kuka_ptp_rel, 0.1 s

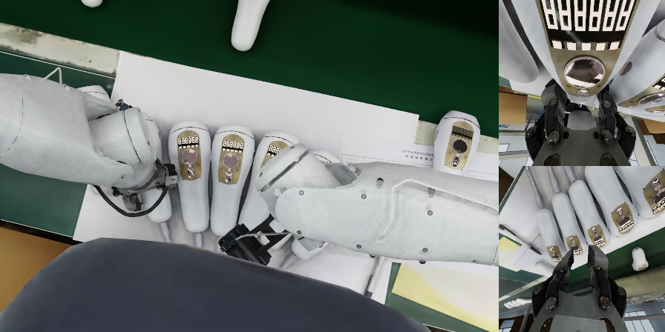R joints 4 -64 -22 -115 -42 -46 62, 293 -44 130, 9 4 -99, 56 82 9, 25. L joints -7 -56 49 -107 -100 36 12, 260 178 24, -10 -8 -99, 55 -84 1, 54. Camera 190 -10 974, 16 4 -99, 24 -97 0

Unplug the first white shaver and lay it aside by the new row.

R: PTP_REL {A1 -0.51, A2 -0.43, A3 -0.10, A4 -0.51, A5 -3.44, A6 -1.90, A7 -1.47}
R: GRIP(24.0)
L: GRIP(40.3)
